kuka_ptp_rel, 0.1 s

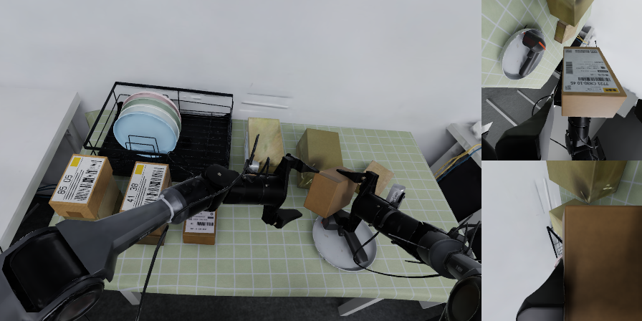R joints -35 82 -28 93 51 -17, 328 -326 206, 83 35 -43, -52 24 -82, 83. L joints -48 118 -92 -86 28 -23, 299 -223 251, 14 -92 -37, 52 -25 82, 99. Camera 0 4 765, 60 -16 -79, -12 -99 11

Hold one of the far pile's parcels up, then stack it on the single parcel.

R: GRIP(42.2)
L: PTP_REL {A1 -0.21, A2 0.48, A3 -0.64, A4 0.28, A5 -0.21, A6 -0.39}
L: GRIP(99.8)
